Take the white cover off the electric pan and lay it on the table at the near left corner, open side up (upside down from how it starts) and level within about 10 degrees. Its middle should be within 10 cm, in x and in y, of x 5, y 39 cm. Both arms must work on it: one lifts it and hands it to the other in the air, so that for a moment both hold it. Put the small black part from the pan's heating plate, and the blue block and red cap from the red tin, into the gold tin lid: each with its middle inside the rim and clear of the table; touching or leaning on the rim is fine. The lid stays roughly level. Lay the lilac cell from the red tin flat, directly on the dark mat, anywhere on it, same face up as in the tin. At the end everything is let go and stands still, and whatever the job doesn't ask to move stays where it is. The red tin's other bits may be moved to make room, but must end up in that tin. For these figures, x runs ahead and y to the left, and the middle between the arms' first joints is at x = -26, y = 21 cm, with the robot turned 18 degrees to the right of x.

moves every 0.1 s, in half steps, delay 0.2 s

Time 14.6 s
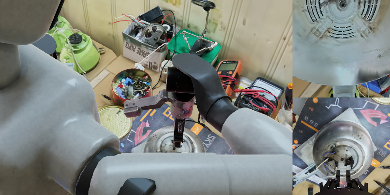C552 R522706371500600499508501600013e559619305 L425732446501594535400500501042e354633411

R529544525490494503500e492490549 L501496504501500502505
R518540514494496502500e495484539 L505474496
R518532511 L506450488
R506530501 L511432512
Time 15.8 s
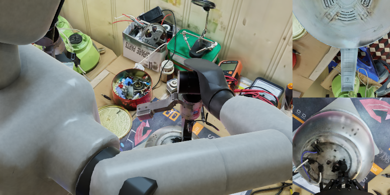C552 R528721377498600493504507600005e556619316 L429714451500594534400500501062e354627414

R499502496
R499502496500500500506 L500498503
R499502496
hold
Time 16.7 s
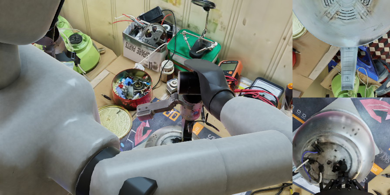C552 R528721377498600493504507600005e556618316 L429713452500594535400500501062e354627414

R485440504
R445438540506500501500
R406452562510500503500
R377476566508496504500e465498582
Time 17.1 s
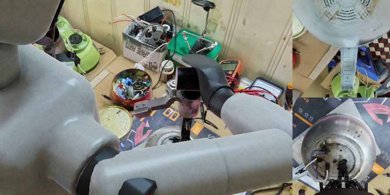C552 R525715376498600491505509599005e556616317 L429713452500594535400500501062e354627414

R375490567506498505500e453504591
R381518565507498502500
R384540563508498504500
R386560554505498506500
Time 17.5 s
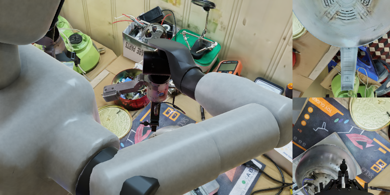C552 R502712388495600495505505600005e549618331 L429713452500594535400500501062e354627414

R393570554505500504500
R408580545505500504500
R419584536
R456582521
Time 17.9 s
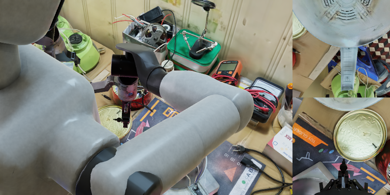C552 R480725399492600499504502600005e534629344 L429713452500594535400500501062e354627414

R480576510
R499556506
R498536504e482530489
R498514507e491520492
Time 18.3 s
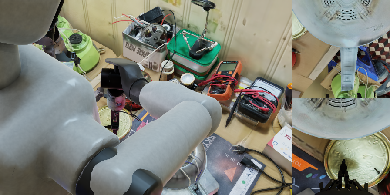C552 R473742402492600499504501600005e523639347 L429713452500594535400500501062e354627414

R494502505
R495496506
R496496508
R496496508
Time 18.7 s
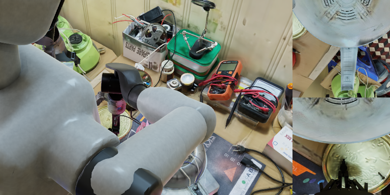C552 R473746402492600499504501600005e520643346 L429713452500594535400500501062e354627414

R498496507
R498498504
R498498504
hold
hold
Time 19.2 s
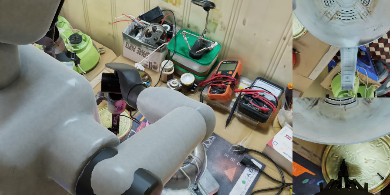C552 R472745402492600499504501600005e520643346 L429713452500594535400500501062e354627414

hold
hold
R501498502501500502514
R501498502501500502509
R503500500500502500505
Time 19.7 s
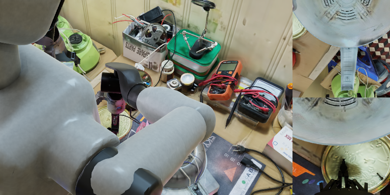C552 R472745402491600500504501600007e520643346 L429713452500594535400500501062e354627414

hold
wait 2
R503464498
R503426498
R521398494
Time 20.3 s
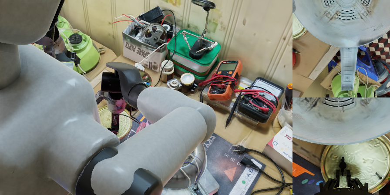C552 R472744402491600500504501600014e522642346 L429713452500594535400500501062e354627414

R538390484
R561392468
R574396459
R586402452 L523502500496488498500e522510513
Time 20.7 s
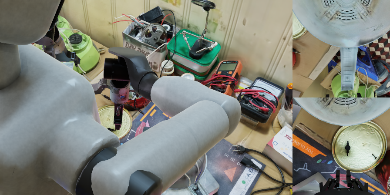C552 R477725398491600499505502600014e534632343 L429713452500594535400500501062e355627415

R588406451503502500500 L546502498492476496500e544528522
R594416446502506506500 L583502497491466492495
R598426440503508510500 L604504494488458491495
R606440437505512514500 L617504492486454488493
